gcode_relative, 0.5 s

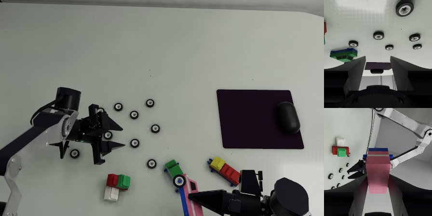R 159 -52 209, 14 99 -10, -24 13 96, 31. L 339 144 81, 19 -68 -71, 97 24 2, 46. Camera 23 16 885, 46 2 -89, 5 -100 1

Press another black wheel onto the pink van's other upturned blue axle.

T1 G91 G1 X0.0 Y0.0 Z0.0 A0.0 B0.0 C0.0 S16.6
T2 G91 G1 X3.2 Y-0.9 Z-24.1 A0.0 B0.6 C0.3 S46.3
